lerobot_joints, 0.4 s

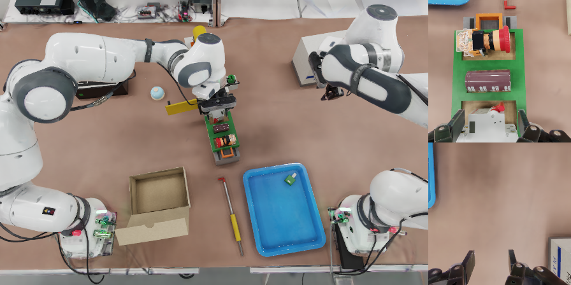R joints -24 -24 43 -142 20 123 -94, 408 -369 252, 0 0 -100, 98 18 0, 44. L joints -12 41 -44 -98 16 122 109, 381 15 121, -26 -6 -96, -20 98 0, 67. Camera -86 18 1053, 35 1 -94, -1 -100 -1
{"right_j1.pos": -24.5, "right_j2.pos": -23.7, "right_j3.pos": 42.8, "right_j4.pos": -142.0, "right_j5.pos": 19.9, "right_j6.pos": 122.9, "right_j7.pos": -94.0, "right_grip.pos": 53, "left_j1.pos": -12.2, "left_j2.pos": 40.5, "left_j3.pos": -44.2, "left_j4.pos": -98.0, "left_j5.pos": 16.0, "left_j6.pos": 122.3, "left_j7.pos": 109.3, "left_grip.pos": 80}

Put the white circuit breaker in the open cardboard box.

{"right_j1.pos": -24.5, "right_j2.pos": -23.7, "right_j3.pos": 42.8, "right_j4.pos": -142.0, "right_j5.pos": 19.9, "right_j6.pos": 122.9, "right_j7.pos": -94.0, "right_grip.pos": 52, "left_j1.pos": -14.1, "left_j2.pos": 42.3, "left_j3.pos": -43.1, "left_j4.pos": -96.2, "left_j5.pos": 17.2, "left_j6.pos": 122.3, "left_j7.pos": 107.6, "left_grip.pos": 80}
